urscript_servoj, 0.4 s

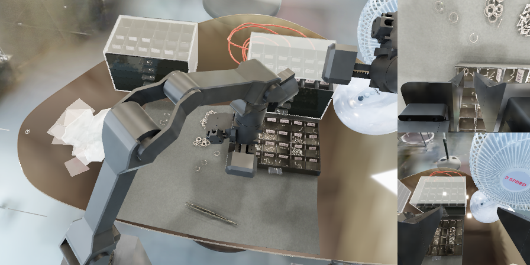R joints 0 70 74 -44 0 0, 356 -232 276, 77 -1 -64, -1 -100 0, 85. L joints -42 121 92 -63 0 -132, 289 -33 27, -3 3 -100, 100 0 -3, 12. Camera -119 -1 702, 55 9 -83, 16 -99 0
servoj([-0.0061, 1.2252, 1.2911, -0.7593, -0.0026, 0.0007]) # right
rq_move(3) # right
servoj([-0.7388, 2.1133, 1.6104, -1.1070, -0.0024, -2.3048]) # left
rq_move(219) # left

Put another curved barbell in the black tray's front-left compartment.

servoj([-0.7372, 2.1104, 1.6120, -1.1074, -0.0031, -2.3130]) # left
rq_move(174) # left
